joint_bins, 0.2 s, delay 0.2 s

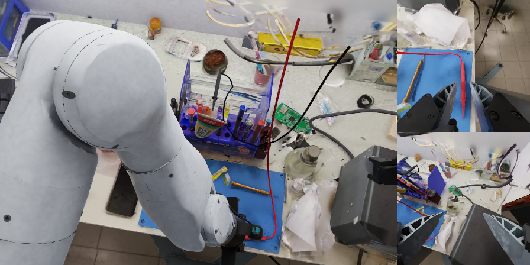R joints -31 20 34 -134 116 51 -20, 352 -305 264, 54 13 -83, 25 -97 1, 82. L joints 154 101 -123 -124 -116 -6 18, 190 -87 34, 4 -43 -90, -100 -8 0, 26. Camera 121 2 790, 38 7 -92, 18 -98 0

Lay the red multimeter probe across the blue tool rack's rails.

128 128 128 128 128 128 128 254 134 124 127 130 133 133 131 81
